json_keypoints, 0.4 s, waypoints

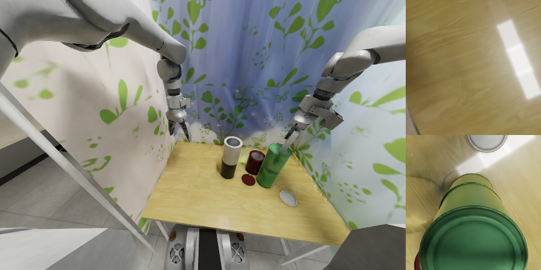R 329 -383 323, 9 11 -99, -77 63 0, 118. L 417 149 305, 0 0 -100, -50 -87 0, 119. Base. Camera -114 26 696, 81 -1 -58, -1 -100 0
{"right": {"points": [318.2, -396.3, 441.7, 382.0, -426.8, 322.7, 275.0, -339.4, 323.1]}, "left": {"points": [417.1, 149.0, 424.7, 382.4, 88.9, 304.6, 452.0, 209.2, 304.8]}, "base": [0.0, 0.0, 0.000]}

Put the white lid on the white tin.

{"right": {"points": [320.4, -394.6, 458.7, 385.0, -427.0, 340.2, 276.8, -338.7, 339.3]}, "left": {"points": [417.4, 148.6, 424.6, 382.5, 88.9, 304.4, 452.2, 209.2, 304.8]}}
